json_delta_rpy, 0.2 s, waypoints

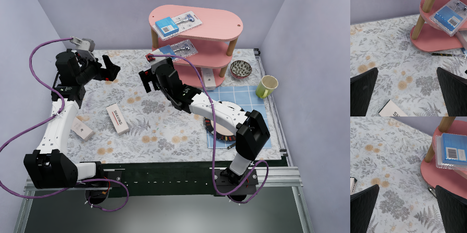R 378 50 256, 85 44 -29, 48 -87 9, 86. L 397 235 290, 87 -42 -26, -37 -90 21, 91. Camera -186 -13 970, 46 -3 -89, -2 -100 2

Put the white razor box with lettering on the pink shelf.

{"right": {"position": {"x": -26.7, "y": 47.3, "z": -13.3}, "rotation": {"roll": 8.3, "pitch": -5.4, "yaw": -3.3}, "grip": 0.94}, "left": {"position": {"x": 0.2, "y": 0.0, "z": 0.3}, "rotation": {"roll": 0.0, "pitch": 0.0, "yaw": 0.1}}}
